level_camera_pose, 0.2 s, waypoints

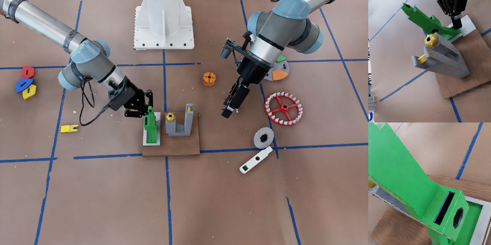R -80 756 383, 63 71 -32, -75 45 -49, 0. L 146 604 328, -41 76 -50, 25 62 74, 88. Camera 804, 4 90 43, 100 -4 0
R480689346563571468425545451000 L537651332459576450525562574088

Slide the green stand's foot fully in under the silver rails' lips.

R480689349563571468426545450030 L537651332459576450525562574087
